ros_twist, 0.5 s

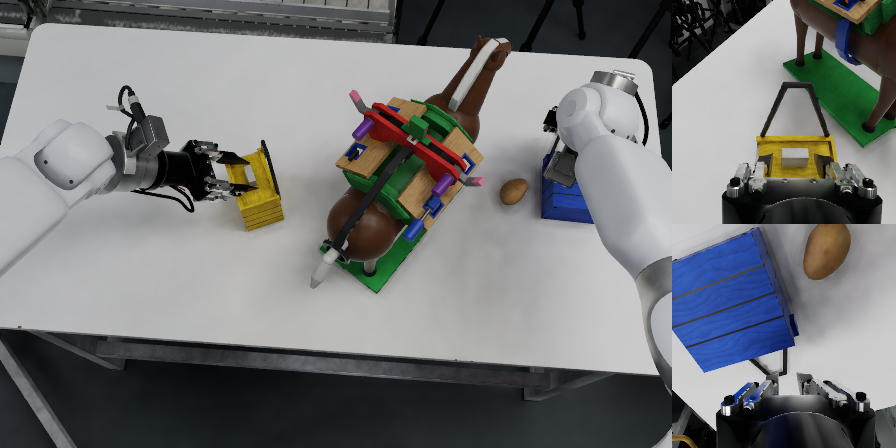R 753 -415 62, 44 -18 -88, 39 92 1, 20. L 625 118 110, 28 -65 -71, -92 -38 -1, 46. Camera 184 -41 1081, 35 1 -94, 4 -100 0

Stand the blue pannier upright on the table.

right_twist: {linear: {x: 0.000, y: 0.000, z: 0.000}, angular: {x: 0.00, y: 0.00, z: 0.00}}
right_gripper: {position: 0.021}
left_twist: {linear: {x: -0.017, y: 0.045, z: 0.048}, angular: {x: 0.00, y: 0.00, z: -0.01}}
left_gripper: {position: 0.047}
